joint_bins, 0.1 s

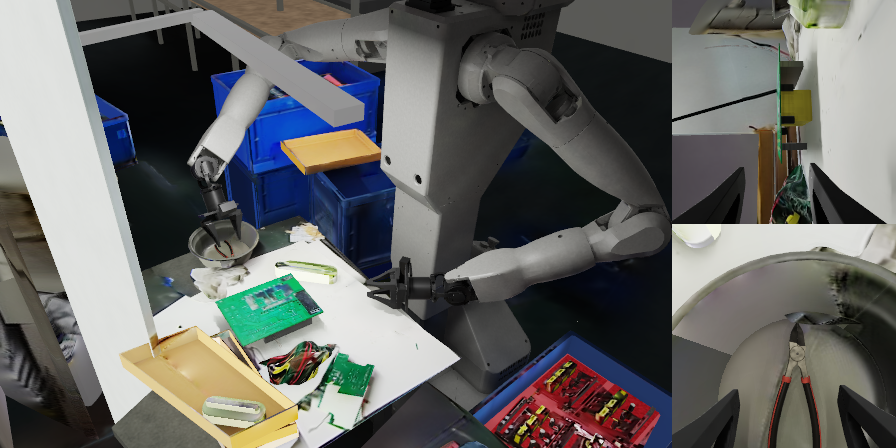R joints -56 -65 88 91 -26 -7 52, 510 -291 62, -2 53 -85, 100 0 -2, 61. L joints -37 38 -23 -113 -77 -1 -23, 305 106 64, 79 -61 -5, -4 3 -100, 40. Camera 959 907 964, -46 -68 -56, -83 56 0

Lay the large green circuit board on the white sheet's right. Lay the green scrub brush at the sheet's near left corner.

124 127 127 130 132 128 135 176 136 124 125 130 128 127 133 113
